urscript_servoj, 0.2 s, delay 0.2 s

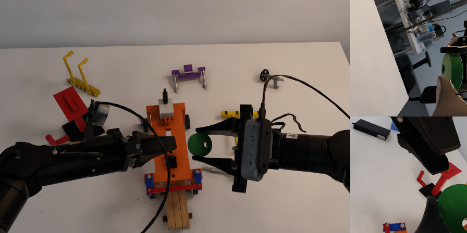R joints 16 72 -60 78 58 -110, 266 -28 326, 27 91 -31, 93 -17 31, 41. L joints -18 71 -59 -81 57 29, 262 35 337, 27 -94 -22, -34 -31 89, 29. Camera 15 26 813, 54 -2 -84, -3 -100 0
servoj([0.2862, 1.2544, -1.0527, 1.3557, 1.0078, -1.9178]) # right
rq_move(149) # right
servoj([-0.3162, 1.2454, -1.0242, -1.4142, 1.0031, 0.5034]) # left
rq_move(181) # left

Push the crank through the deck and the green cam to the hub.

servoj([0.2903, 1.2728, -1.0562, 1.3695, 0.9970, -1.9345]) # right
rq_move(255) # right
rq_move(184) # left
